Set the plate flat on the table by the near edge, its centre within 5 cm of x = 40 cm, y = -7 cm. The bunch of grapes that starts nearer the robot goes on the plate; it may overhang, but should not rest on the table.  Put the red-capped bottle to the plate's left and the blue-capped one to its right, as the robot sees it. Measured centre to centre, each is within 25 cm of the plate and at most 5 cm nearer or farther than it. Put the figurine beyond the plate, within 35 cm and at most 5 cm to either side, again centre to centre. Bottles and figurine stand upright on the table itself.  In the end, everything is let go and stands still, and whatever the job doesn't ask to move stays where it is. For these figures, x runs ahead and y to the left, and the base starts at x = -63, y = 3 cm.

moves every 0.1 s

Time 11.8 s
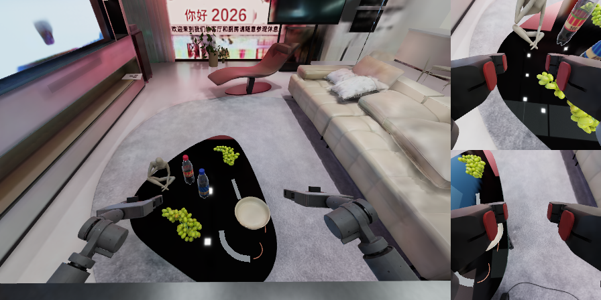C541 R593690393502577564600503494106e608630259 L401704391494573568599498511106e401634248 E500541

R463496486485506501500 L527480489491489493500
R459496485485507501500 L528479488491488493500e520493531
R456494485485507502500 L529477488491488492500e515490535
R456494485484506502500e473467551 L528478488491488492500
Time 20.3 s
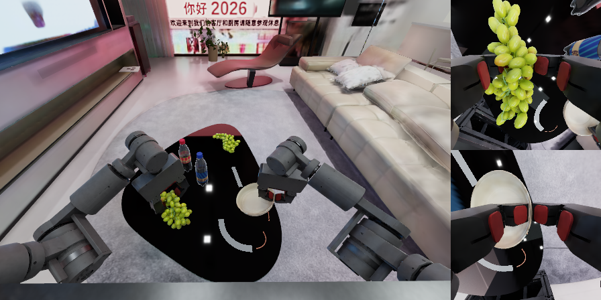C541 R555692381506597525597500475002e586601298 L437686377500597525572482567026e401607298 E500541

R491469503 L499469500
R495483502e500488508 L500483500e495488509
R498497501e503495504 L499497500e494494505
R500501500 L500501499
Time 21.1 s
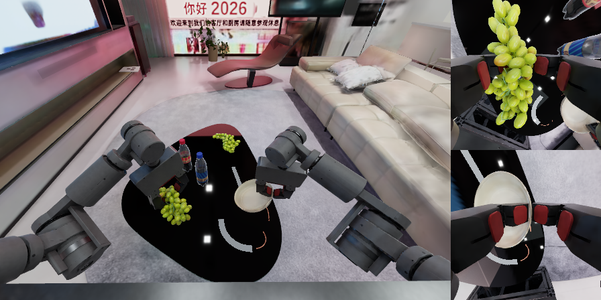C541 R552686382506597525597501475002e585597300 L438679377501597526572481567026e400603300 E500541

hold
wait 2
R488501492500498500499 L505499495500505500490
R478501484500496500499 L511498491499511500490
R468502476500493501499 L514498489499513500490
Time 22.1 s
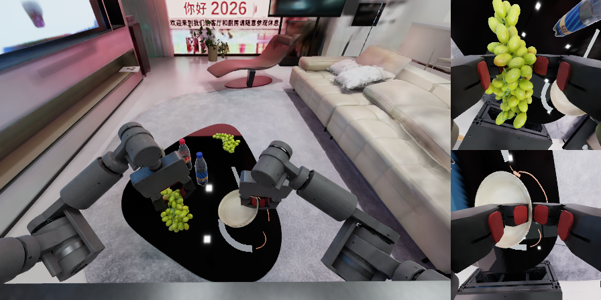C541 R530686366500597525599502490002e579603295 L446678369508597523588482545026e397603300 E500541

R459502470500492501499e493501497 L513498489500513500490
R459503470500492502499 L513497489500512500490
R460502471500492502499 L513497489500512500490
R461504471500491501499 L513498489500512500490
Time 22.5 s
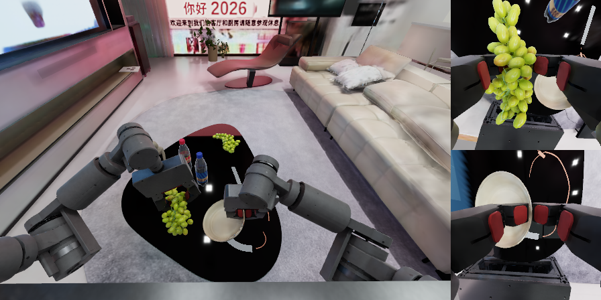C541 R513687353495597525600504502002e575604292 L452676365512597522594482528026e396603301 E500541

R460507470500491501499 L514498489500513500490
R477522480500494501499e501504497 L514497489500513500490
R495536490e513508499 L514497489500512500490
R505535496 L513498489500512500490
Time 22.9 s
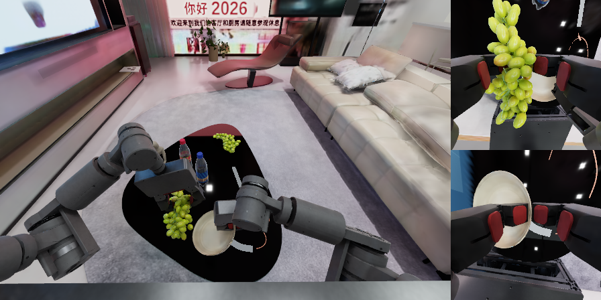C541 R505696346492596525599506509002e575607290 L458675360516597519598482511026e396602301 E500541

R506527499 L513498489500512500490
R506519500 L507498494500507500490
R505514500e509499504 L502499498e496496503
R502508500e506496506 Le495497502
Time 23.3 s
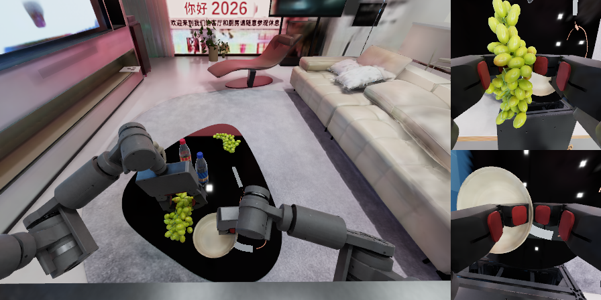C541 R507704346492597525600506508002e578609289 L460674358517597518598482502026e395601302 E500541

R501503500
hold
hold
hold
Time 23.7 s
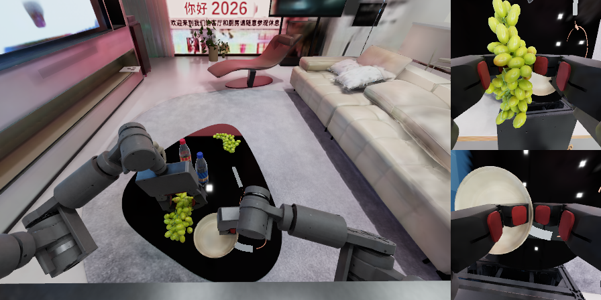C541 R507704346492597525600506508002e579608290 L460674358517597518598482502026e395601302 E500541

R500499500500500500540
R500497500500500500540
R500495500500500500540
R500494500500500500540e503492508
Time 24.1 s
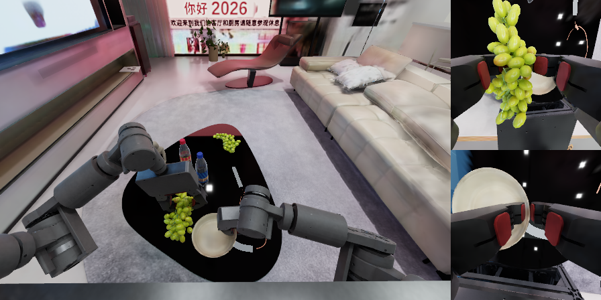C541 R507703346492597525599505509055e579608291 L460674358517597518598482502026e395601302 E500541

R500492500500500500540e504490510
R501491500500500500534
R500484500500500500527
R501478500500500500510
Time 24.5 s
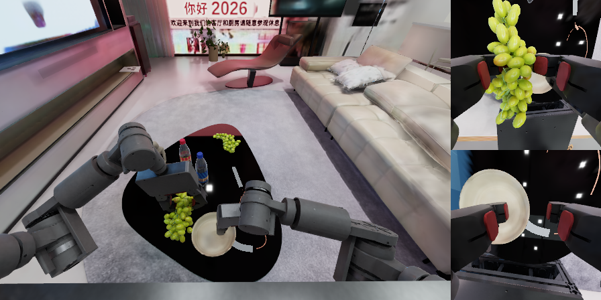C541 R507698346492597525599505509106e580604294 L460674358517597518598482502026e395601302 E500541

R508469503
R514463505
R533469512502505499500
R549478517503509498500
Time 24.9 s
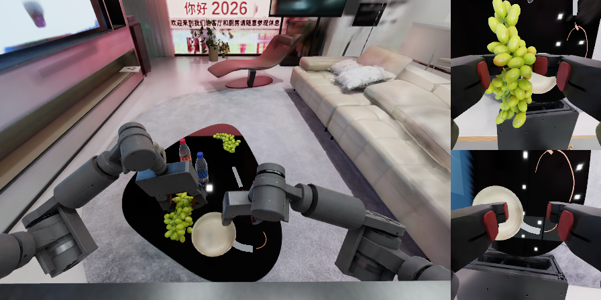C541 R516684349493596527600505506106e585601297 L460674358517597518598482502026e395601302 E500541

R559487520503510498500
R560491522504509498500
R561493522504509498500 L513503497
R560493520503509498500e529511492 L526505493
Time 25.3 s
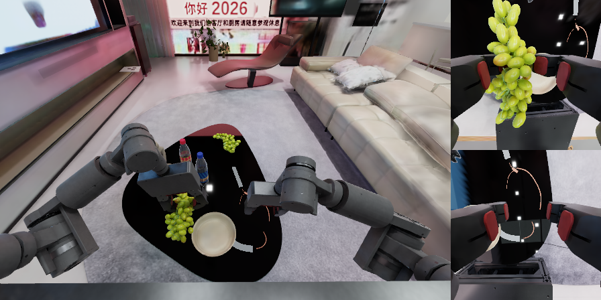C541 R541680358500595532600503492106e599603297 L463675358517597518598482502027e397601302 E500541

R561493521503509498500e528512490 L533506490
R560494521504508498500 L534506490
R560493520504509499500 L535506490
R560493520504509499500 L535506490
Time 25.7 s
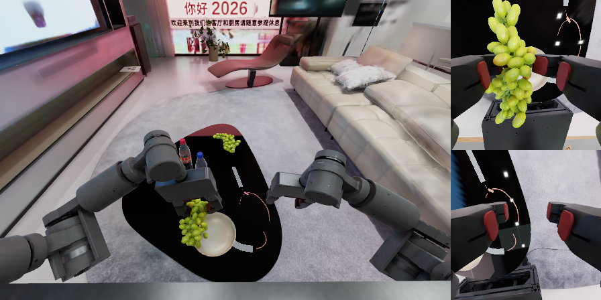C541 R566677367506593537598501479106e611605294 L477677353517597518598482502027e407601301 E500541

R554494519503508498500 L535506489
R549494517503507498500e518503493 L536506489
R539495514502506499500e513504493 L533505491
R532497511502505499500 L529505492
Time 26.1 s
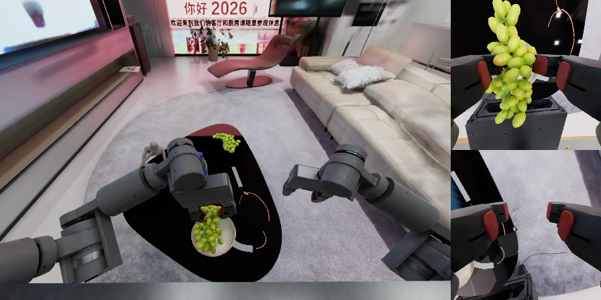C541 R584674374512591540596500470106e619605292 L491679349517597518598482502027e417599300 E500541

R516498505 L515503496
R505499501 L505501499
hold
hold
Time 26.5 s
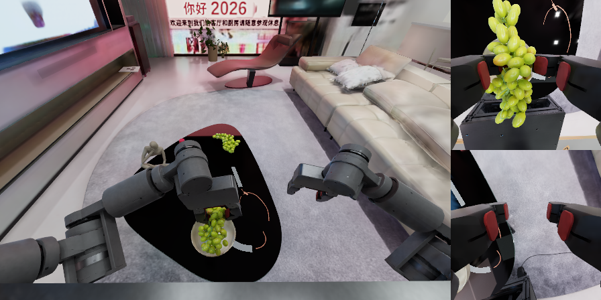C541 R588674375514591540595500469106e621605291 L495680348518597518598482501027e419599299 E500541

hold
L497512499
L494524498
L495525498
L498523499
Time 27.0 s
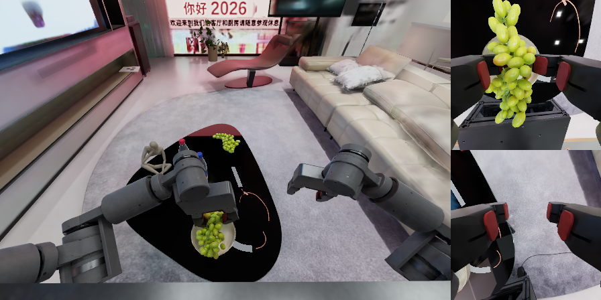C541 R588674375514591540595500469106e621605291 L492688348517597518598482503027e417603298 E500541

L500517499
L500513499
L500507500
L501502500
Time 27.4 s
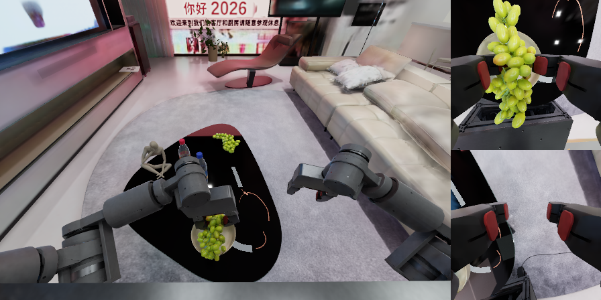C541 R588674375514591540595500469106e621605291 L493692348518597518598482502027e416605296 E500541

L500501500
hold
L500500500500500500540
L500500500500500500540
L499500500500500500540
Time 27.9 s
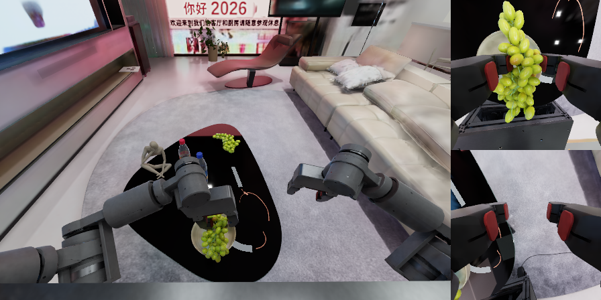C541 R588674375514591540595500469106e621605291 L493692348518597518598481502062e416605296 E500541

L498500500500500500540
L496500500500500500540
L493499499500500500524
L491498499500500500518e497507496
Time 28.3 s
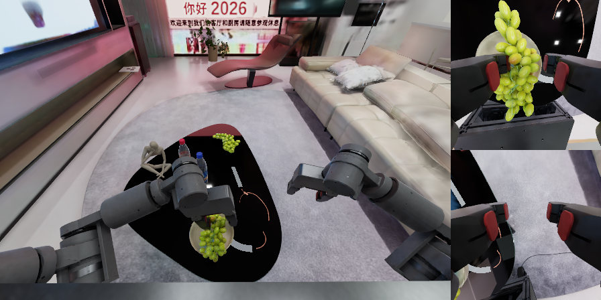C541 R588674375514591540595500469106e621605291 L491691348518597518598482502103e415605296 E500541

L490497499500500500507e497507495
L494499499
L498501499
hold
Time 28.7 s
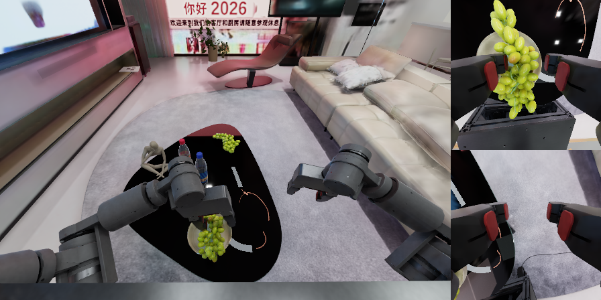C541 R588674375514591540595500469106e621605291 L489691347518597518598482502106e414607295 E500541

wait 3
L495487498
L492473495
L489460493
L486451491
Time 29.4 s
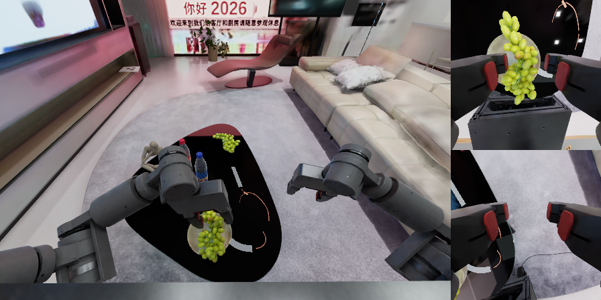C541 R588674375514591540595500469106e621605291 L485678345518597518598482501106e413605297 E500541

L482451500502502500500
L481454509504505500500
L482468521507510499500
L483481530510514498500
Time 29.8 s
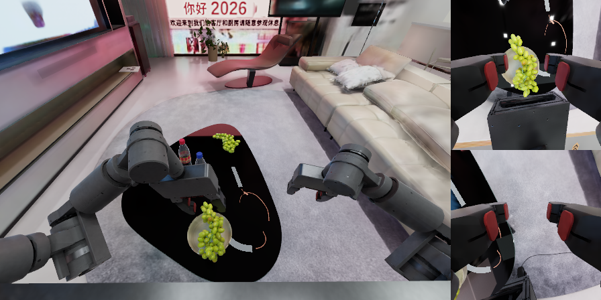C541 R588674375514591540595500469106e621605291 L478662350521595524598481489106e407600302 E500541

L483489536511515498500e460499506
L484490538511515498500e461499503
L484490539511515498500
L484490538511515498500
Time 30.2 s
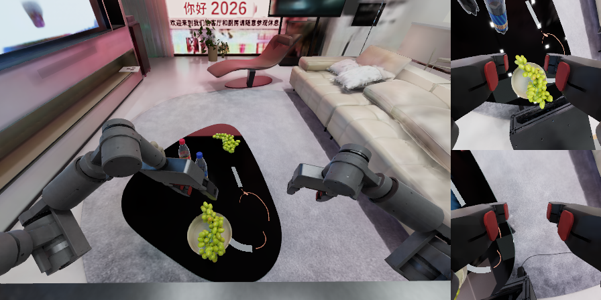C541 R588674375514591540595500469106e621605291 L471658366530590532592482464106e391600303 E500541

L484490537511515498500
L483490538511515498500
L483490538511515498500
L485490537511515497500
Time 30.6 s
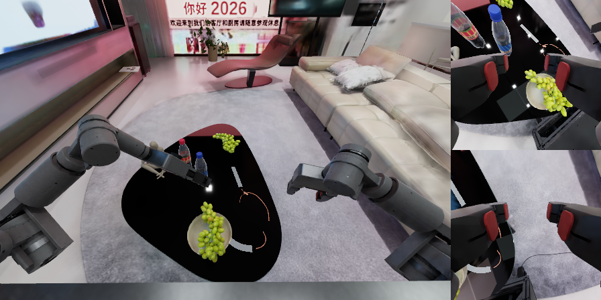C541 R588674375514591540595500469106e621605291 L464653382541583539580487442106e377598301 E500541

L484490538511515497500
L484491538511515498500
L485490538511515498500
L484489538510515498500
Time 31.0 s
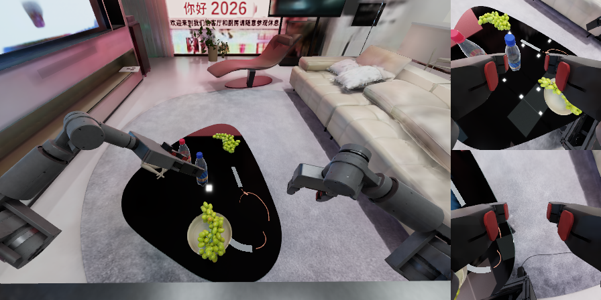C541 R588674375514591540595500469106e621605291 L457650397552575540564496424106e368595300 E500541

L486489534509513498500
L489489531509512497500e501487506
L491492524507510498500
L494493519505507498500
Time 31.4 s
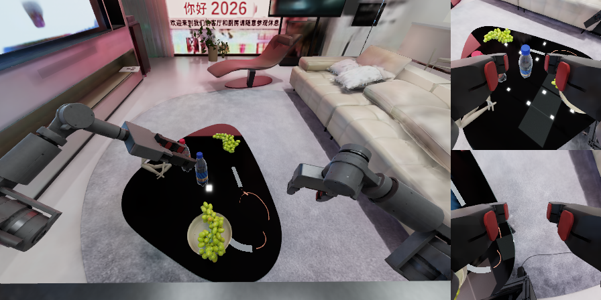C541 R588674375514591540595500469106e621605291 L451647409560569540552504414106e367590302 E500541

L498495511503503499500
L500499503
hold
hold
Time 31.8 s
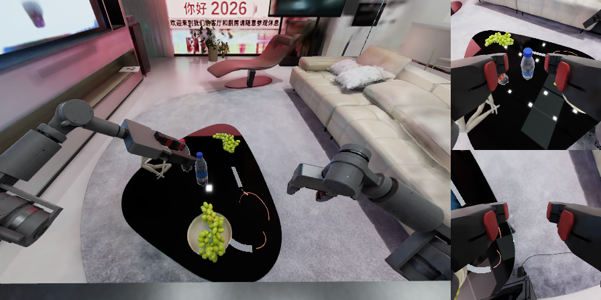C541 R588674375514591540595500469106e621605291 L451646411561568540550505414106e369588303 E500541

hold
L508507504
L515514508
L519518510
L520519511
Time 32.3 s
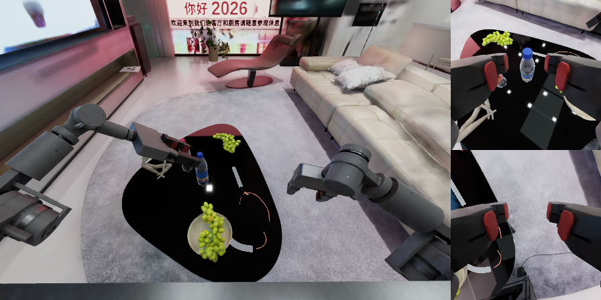C541 R588674375514591540595500469106e621605291 L457651414562568540550505414106e374588305 E500541

L518516510
L515514508
L512509506
L509507504
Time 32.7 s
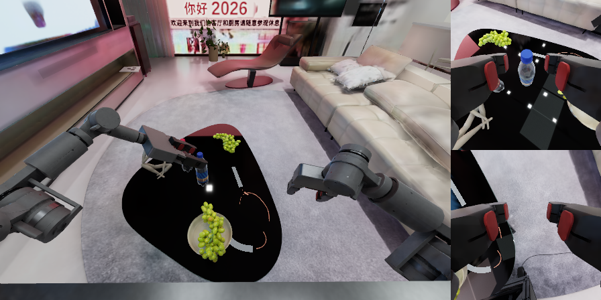C541 R588674375514591540595500469106e621605291 L463657417562568540550505414106e379588307 E500541

L504503503
hold
hold
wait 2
L500500500500501500460
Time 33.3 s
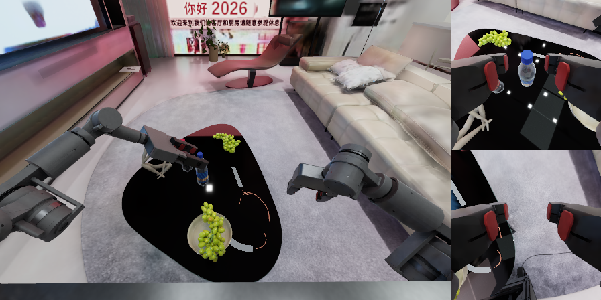C541 R588674375514591540595500469106e621605291 L463657418562568540550505414079e380587307 E500541

L499499500500500500460
L499499500500500500460
L499502499500500500460
L500501500500500500482
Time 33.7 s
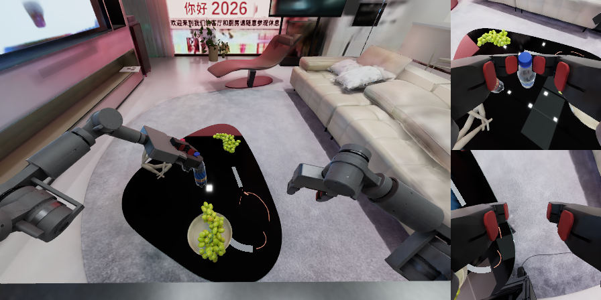C541 R588674375514591540595500469106e621605291 L463658417561569539549505413007e380587307 E500541

hold
hold
hold
L502493497
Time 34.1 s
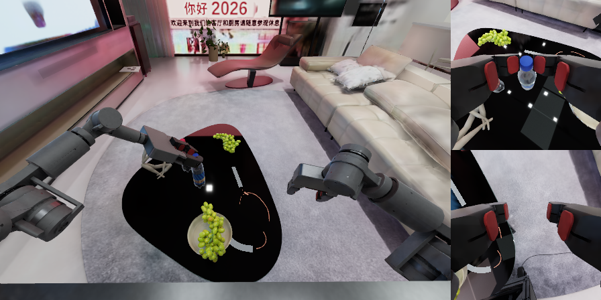C541 R588674375514591540595500469106e621605291 L463657417561569539550505413007e380587307 E500541

L504485495
L505480495
L505478494
L503487496
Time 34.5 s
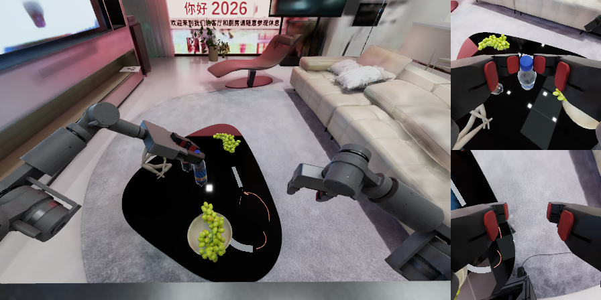C541 R588674375514591540595500469106e621605291 L466649415562568539549505413007e379586307 E500541

L500497499
hold
hold
hold
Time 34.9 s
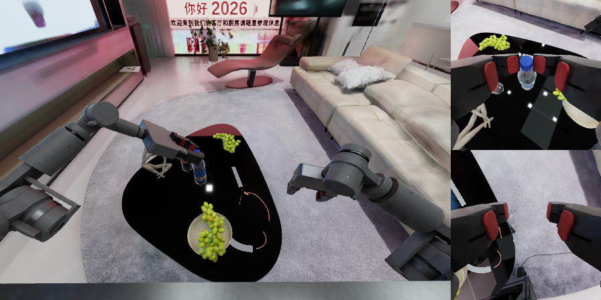C541 R588674375514591540595500469106e621605291 L466649415561569539549505413006e379587307 E500541

hold
L510497492500501500497
L521495484500502500497
L530493476500503500497
L535492471500503500497
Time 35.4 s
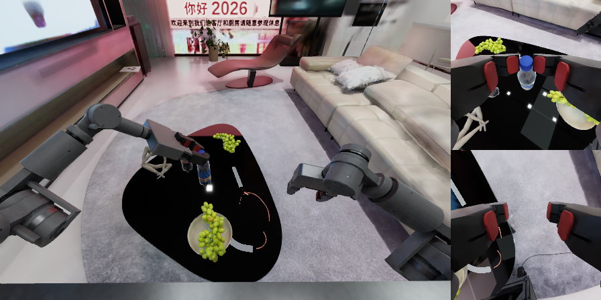C541 R588674375514591540595500469106e621605291 L474645408562568538547506412006e379589306 E500541

L538492467500504500497
L540493465500504500497
L541494463500504500497
L540495463501504500497
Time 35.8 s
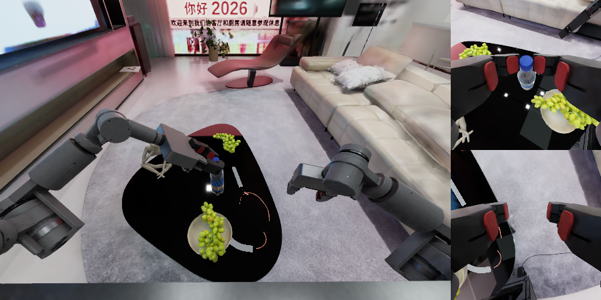C541 R588674375514591540595500469106e621605291 L492643392565568534542505409006e383594305 E500541

L538497462501504500497
L538498461500505500497
L535502460500505501497
L535504458500505501497e519515494
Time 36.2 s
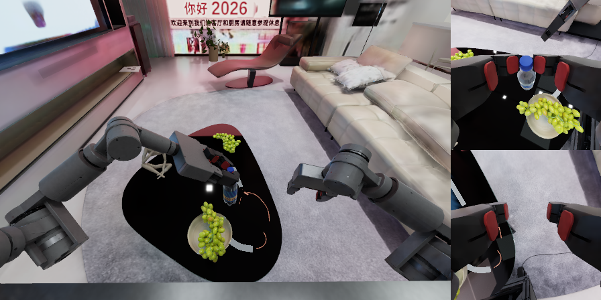C541 R588674375514591540595500469106e621605291 L507642376567569530535506407005e388599303 E500541

L533507457500505500497e518518491
L532509455500505500497
L530511455500505500497
L529511456501504500497
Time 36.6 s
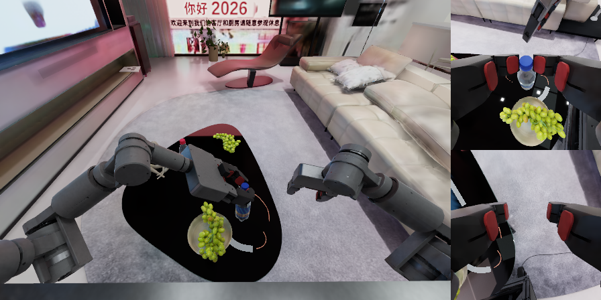C541 R588674375514591540595500469106e621605291 L520646357568568525529506404005e395605299 E500541

L525516462501504500497
L520521469500503500497e516523481
L512524481e513522480
L506523491
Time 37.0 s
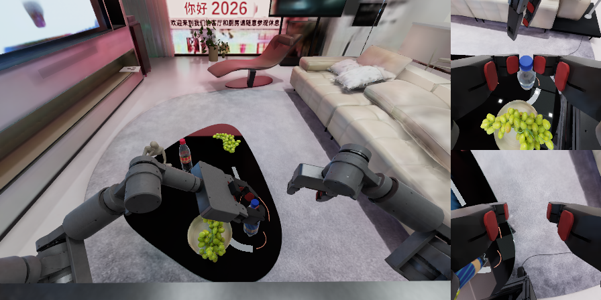C541 R588674375514591540595500469106e621605291 L528654346569568522526506404005e400613293 E500541

L502518497
L501513499
L500507500e504507493
Le505505495
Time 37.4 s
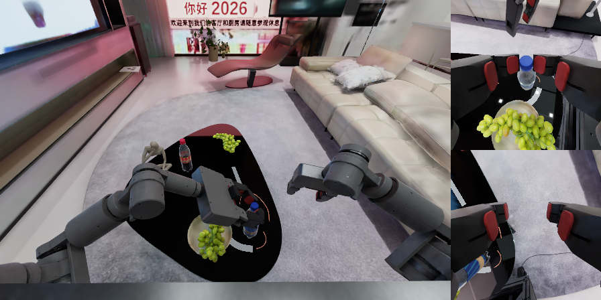C541 R588674375514591540595500469106e621605291 L528658346569568523526506404004e400616290 E500541

hold
hold
hold
L499500500500500500540
L499500500500500500540
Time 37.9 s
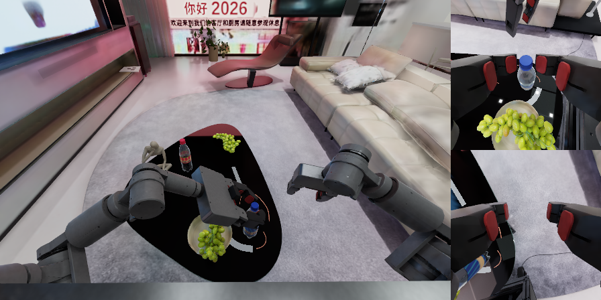C541 R588674375514591540595500469106e621605291 L528658346569568523526506404035e401616289 E500541

L500500500500500500540
L500500500500500500540
L499499500500500500540
L499498499500500500527e505503497
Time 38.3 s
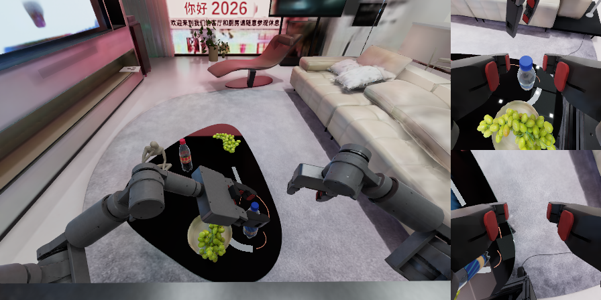C541 R588674375514591540595500469106e621605291 L528657346569568523526506404101e401616290 E500541

L496489498500500500512e504500500
L493480497
L486471500
L480464502
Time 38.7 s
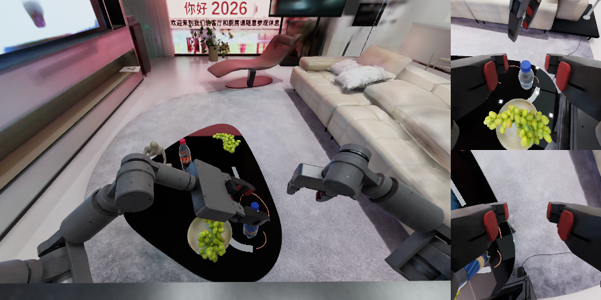C541 R588674375514591540595500469106e621605291 L524647345570568523525506403106e400614291 E500541

L467468517500496500500
L457475530500491500500
L453490538500489500500
L452500544500488500500
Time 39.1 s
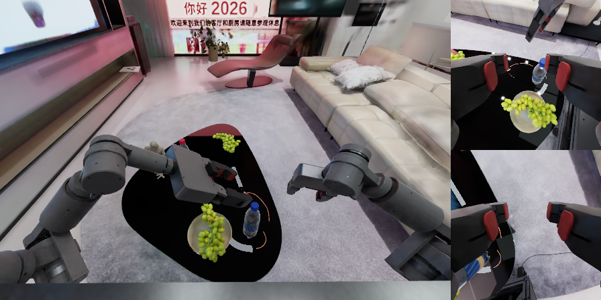C541 R588674375514591540595500469106e621605291 L507639358567568531537506407106e393611295 E500541

L452504546500488500500
L452504546500488500500
L452504546500488500500
L453504546500489500500
